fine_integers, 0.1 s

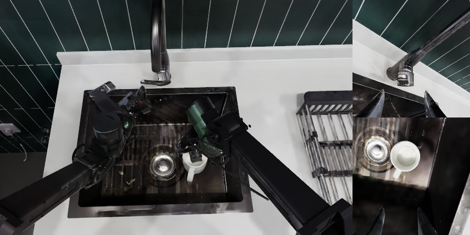R 359 -123 67, 22 3 -98, 17 -98 1, 39. L 504 64 145, 94 -28 -19, -7 -73 68, 47. Camera 67 -28 829, 46 -2 -89, -4 -100 0
35907,-12287,6664,-31001,-2726,-3432,3911,50358,6367,14510,19682,4869,14425,4733

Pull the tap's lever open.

35906,-12285,6658,-31007,-2741,-3435,4038,48938,7221,15227,19823,4896,14329,4816
